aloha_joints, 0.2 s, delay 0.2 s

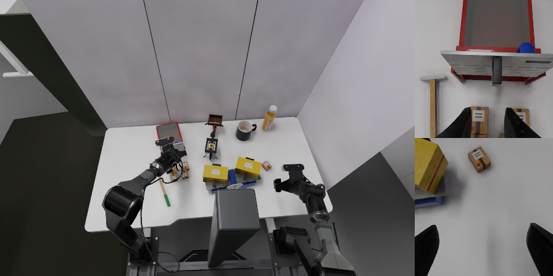R joints -8 52 -30 6 44 -14, 212 -324 177, 52 2 -86, 3 -100 -1, 82. L joints -30 98 -63 36 40 -69, 384 188 147, 52 13 -84, 26 -97 1, 29. Camera -127 34 1072, 55 -3 -84, -5 -100 0
[-0.531, 1.705, -1.096, 0.632, 0.699, -1.198, 0.29, -0.137, 0.905, -0.531, 0.102, 0.763, -0.241, 0.83]

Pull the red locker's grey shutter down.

[-0.518, 1.728, -1.170, 0.627, 0.723, -1.150, 0.28, -0.137, 0.905, -0.531, 0.102, 0.763, -0.241, 0.83]
